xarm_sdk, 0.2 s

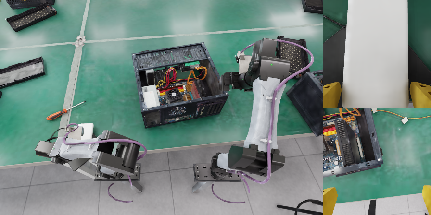R 273 -275 302, 46 1 -89, 1 -100 -1, 93. L 105 401 64, 49 14 -86, 12 -99 -10, 73. Camera -164 1 876, 50 3 -86, 1 -100 -3
right.set_servo_cartesian([272.7, -274.8, 302.3, -179.6, -27.7, 0.2])
right.set_gripper_position(850)
left.set_servo_cartesian([105.4, 401.2, 64.1, -173.7, -29.9, 3.9])
left.set_gripper_position(669)

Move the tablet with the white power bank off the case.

right.set_servo_cartesian([272.6, -274.7, 302.4, -179.7, -27.7, 0.2])
left.set_servo_cartesian([94.2, 396.3, 66.8, -179.5, -32.6, 19.9])
left.set_gripper_position(295)
